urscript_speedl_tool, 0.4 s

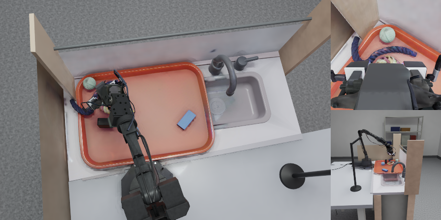R -134 771 258, -37 85 38, 73 2 69, 41. Camera 947, 5 96 27, 100 -5 0

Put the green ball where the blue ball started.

speedl(in_tool([0.066, 0.003, 0.061, 0.03, 0.30, -0.07]), a=5)
rq_move(0)
